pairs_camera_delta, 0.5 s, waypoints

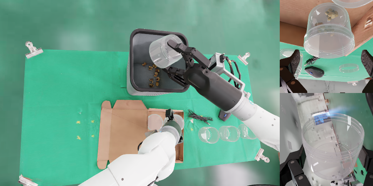R 67 -118 502, -81 -59 3, -26 40 88, 79. L 171 139 814, 31 -2 95, -35 -93 9, 97. Camera 850, 21 -17 -96

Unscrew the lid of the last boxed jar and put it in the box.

R: position x=+37 y=+16 z=+11 rotation rx=+24.8 ry=+19.0 rz=+0.5 grip=-18 | L: position x=-4 y=+5 z=+20 rotation rx=-0.3 ry=-0.1 rz=-0.1 grip=+1
